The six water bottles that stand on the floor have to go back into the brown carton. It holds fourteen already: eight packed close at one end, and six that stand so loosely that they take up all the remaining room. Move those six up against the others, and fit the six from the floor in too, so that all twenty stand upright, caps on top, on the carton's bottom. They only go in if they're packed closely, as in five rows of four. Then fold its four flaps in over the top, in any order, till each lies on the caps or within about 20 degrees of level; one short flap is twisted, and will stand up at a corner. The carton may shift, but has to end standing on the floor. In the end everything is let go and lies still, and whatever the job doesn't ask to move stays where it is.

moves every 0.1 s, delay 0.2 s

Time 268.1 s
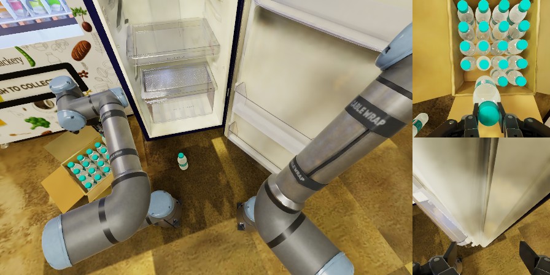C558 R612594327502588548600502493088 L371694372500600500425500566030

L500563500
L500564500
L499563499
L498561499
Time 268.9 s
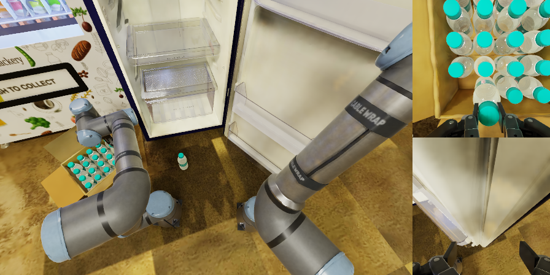C558 R612594327502588548600502493088 L371722372500600500425500566030

L499530500
L499526500
L500519500
L500513500
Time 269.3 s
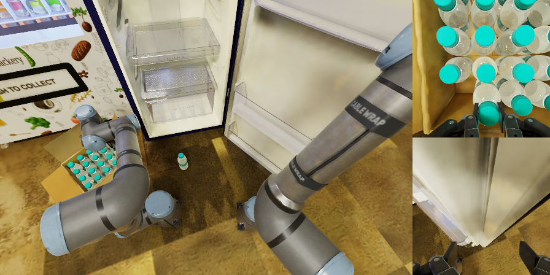C558 R612594327502588548600502493088 L370730372500600500425500566030

L500508499
L500505499
L500503499
L500502500
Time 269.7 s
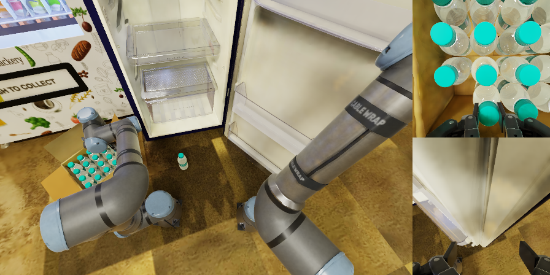C558 R612594327502588548600502493088 L370734372500600500425500566030

hold
hold
hold
hold
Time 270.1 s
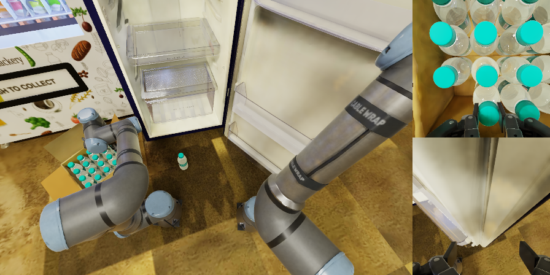C558 R612594327502588548600502493088 L370735372500600500425500566030

hold
L500499500500499500514
L500500500500499500507
L500500500500500499507
L500500500500500499507
hold
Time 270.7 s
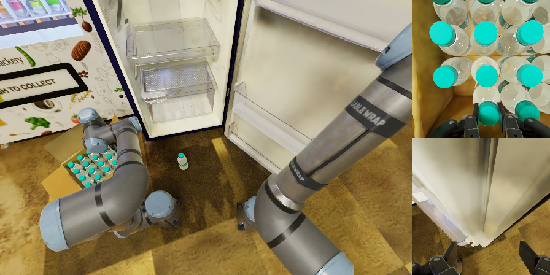C558 R612594327502588548600502493088 L370735372500600500425500566039

hold
hold
hold
hold
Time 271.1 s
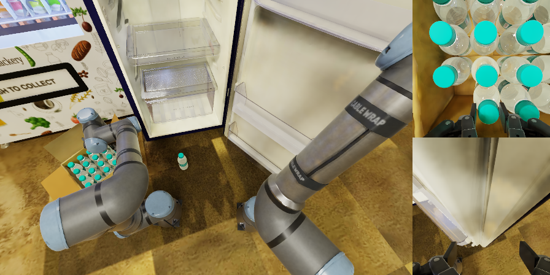C558 R612594327502588548600502493088 L370735372501600500425500566037

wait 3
L500485500
L500471500
L507446499500500501516
L514426498500500501516
L526412497500500501516
L535403496500500500515
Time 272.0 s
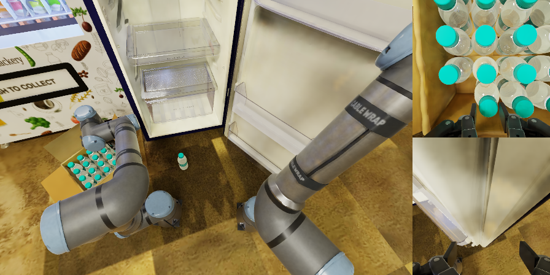C558 R612594327502588548600502493088 L371729372501600500425501566037

L547402494
L557404492
L573418489
L585431488
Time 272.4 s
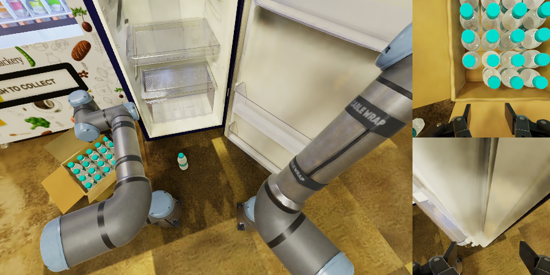C558 R612594327502588548600502493088 L378707372500600500425500566052

L596456486
L603477485
L605503485
L605523484
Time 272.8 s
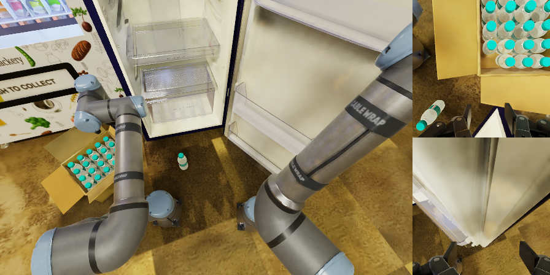C558 R612594327502588548600502493088 L401688370500600500425500566052

L601541484
L598553485
L593564487
L589571487
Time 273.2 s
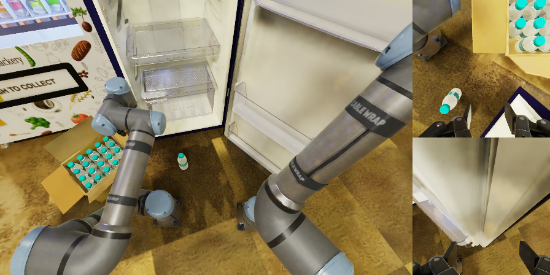C558 R612594327502588548600502493088 L423693368500600500425501566052

L581575488
L575577489
L561568491
L550559492
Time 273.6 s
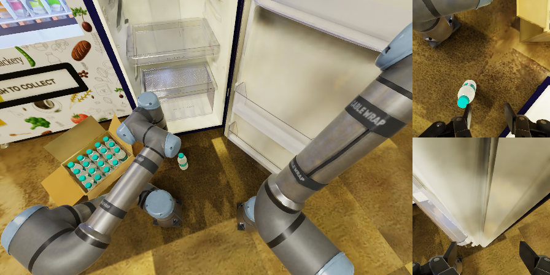C558 R612594327502588548600502493088 L445709366500600500425500566052

L533541494
L521526496
L511515498
L505508499
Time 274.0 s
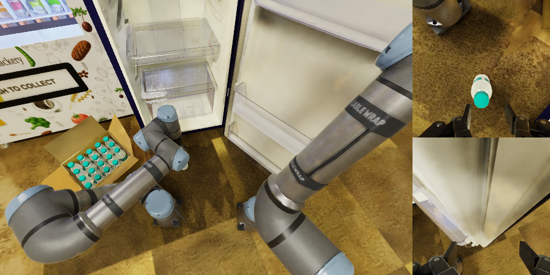C558 R612594327502588548600502493088 L458723364500600500425500566052

L503504500
L501502500
hold
hold
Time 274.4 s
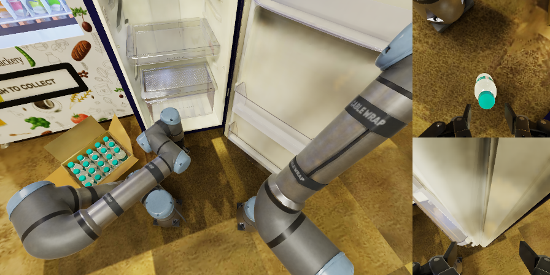C558 R612594327502588548600502493088 L460726364500600500425500566052

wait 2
L500510500
L500520500
L500527500
L500530500
L500526500
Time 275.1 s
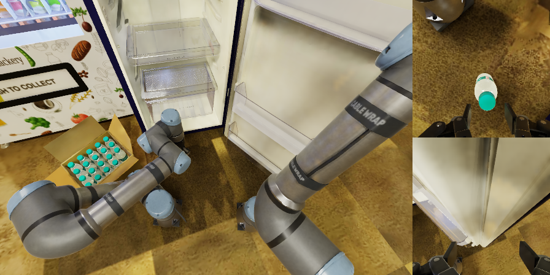C558 R612594327502588548600502493088 L460728364500600500425500566052

L500522500
L500515500
L500509500
L500505500500500500468
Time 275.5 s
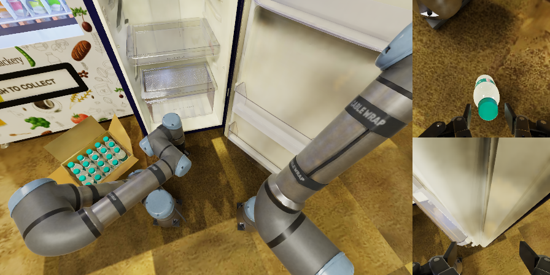C558 R612594327502588548600502493088 L460735364500600500425500566052

L500502500500500500468
L500501500500500500468
hold
L500500500500500500484
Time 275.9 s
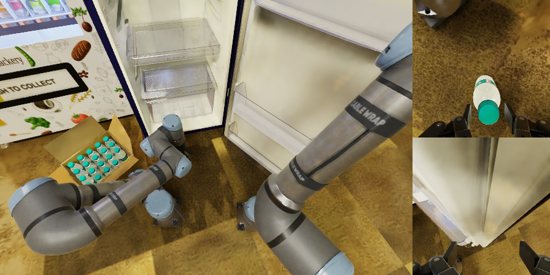C558 R612594327502588548600502493088 L460736364500600500425500566044

L500500500500500500490
L500500500500500500490
L500500500500500500490
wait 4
L498485500
L496469500
L486443500
L477421501
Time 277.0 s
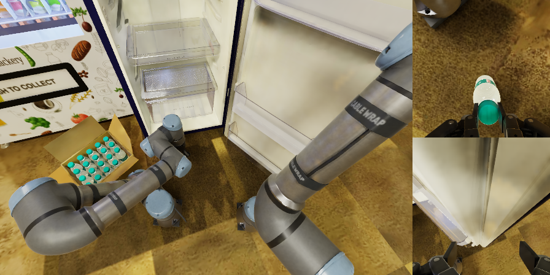C558 R612594327502588548600502493088 L460736364500600500425500566030

L466406501
L457396501
L450392500
L445391500
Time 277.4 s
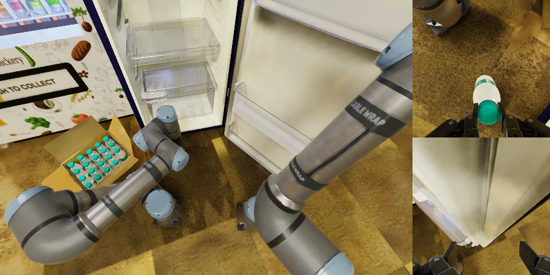C558 R612594327502588548600502493088 L455720364500600500425500566030

L440392500
L436394500
L431397500
L428399500
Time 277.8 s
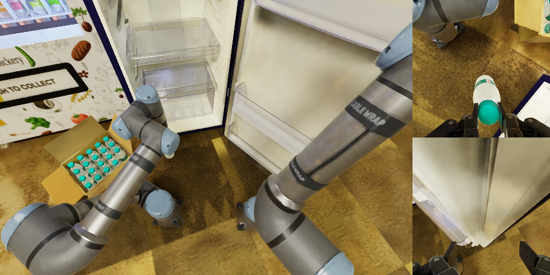C558 R612594327502588548600502493088 L443694364500600500425500566030

L423404500
L418408500
L410419500
L402429500
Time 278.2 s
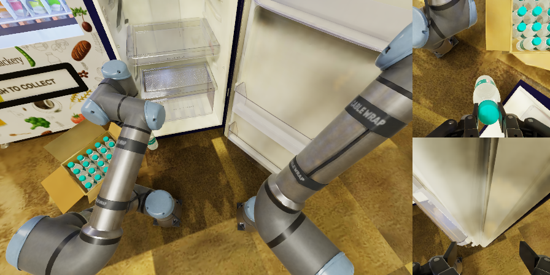C558 R612594327502588548600502493088 L426670365500600500425500566030

L399465500
L398497500
L414539499
L430570500
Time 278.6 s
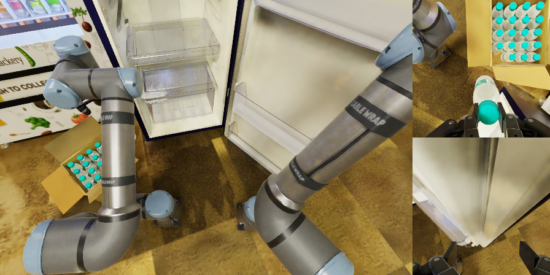C558 R612594327502588548600502493088 L403653365501600500425501566030

L451591499
L467602499
L480593498
L489581498
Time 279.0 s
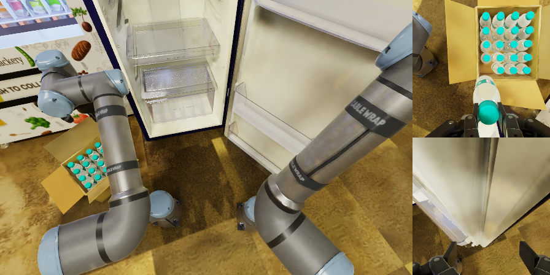C558 R612594327502588548600502493088 L385667365501600500425501566030

L494556498
L497535498
L499519499
L500509499
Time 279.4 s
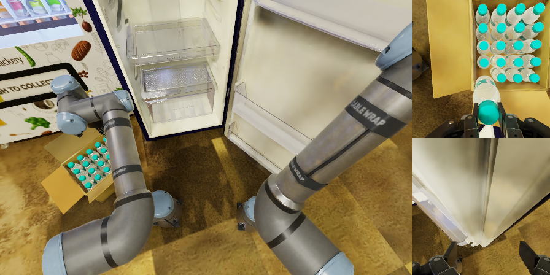C558 R612594327502588548600502493088 L382687364501600500425501566030

L500503500
hold
hold
hold
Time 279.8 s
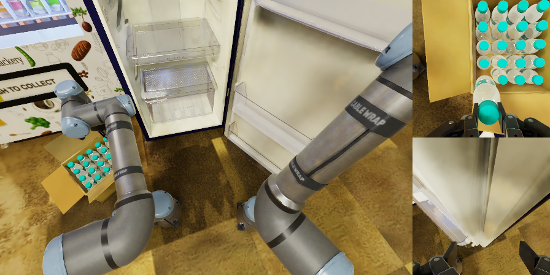C558 R612594327502588548600502493088 L381691364501600500425501566030

hold
hold
hold
hold
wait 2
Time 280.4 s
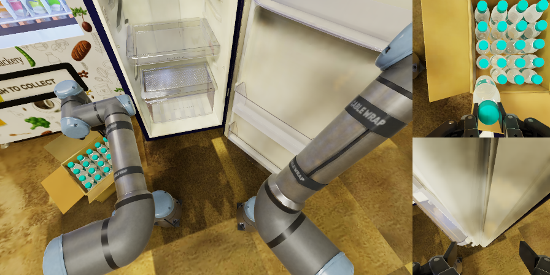C558 R612594327502588548600502493088 L381690364501600500425500566030

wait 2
L500511499
L500521499
L500536499
L499547499
L499555499
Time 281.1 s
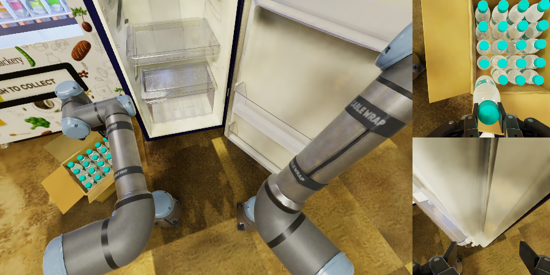C558 R612594327502588548600502493088 L381692364501600500425501566030

L499560499
L499562499
L499562500
L498561500
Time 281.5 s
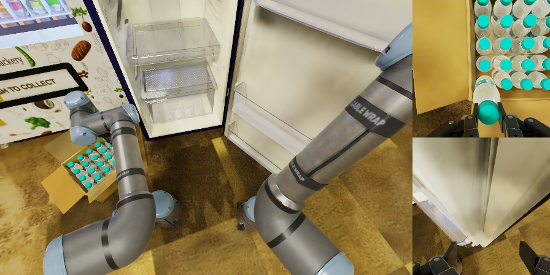C558 R612594327502588548600502493088 L381704364501600500425501566030

L498560500
L498554499
L498549499
L498540499
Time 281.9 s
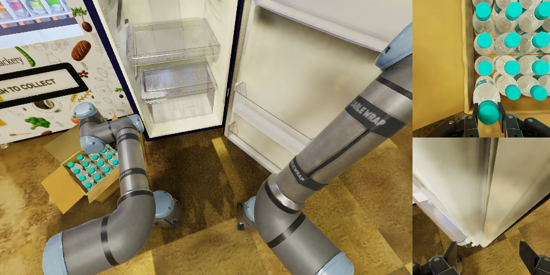C558 R612594327502588548600502493088 L381719364501600500425501566030

L499534500
L499528500
L499525500
L499518500
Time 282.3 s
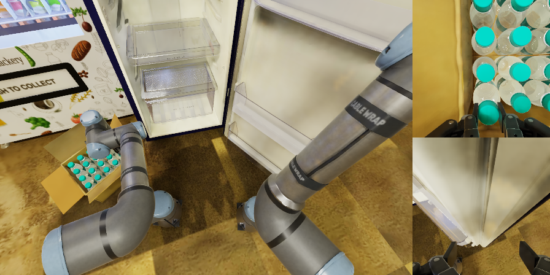C558 R612594327502588548600502493088 L381729363501600500425501566030

L500512500
L500507500
L500504500
L500502500
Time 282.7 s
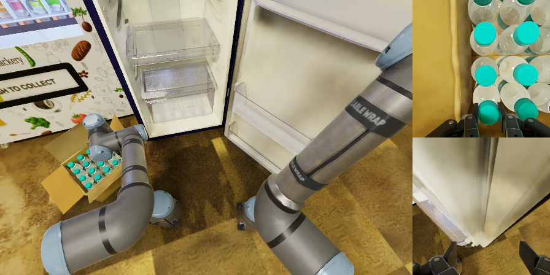C558 R612594327502588548600502493088 L380734363501600500425501566030

hold
hold
hold
hold
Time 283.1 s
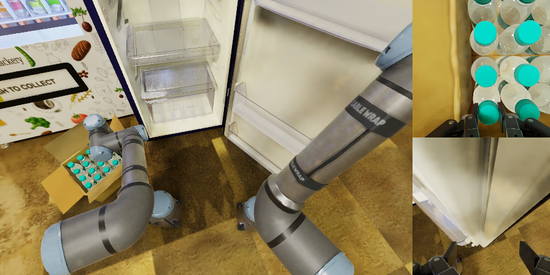C558 R612594327502588548600502493088 L380734363501600500425501566030

hold
L500500500500500500514
L500500500500500500505
L500500500500500500505
L500500500500500500505
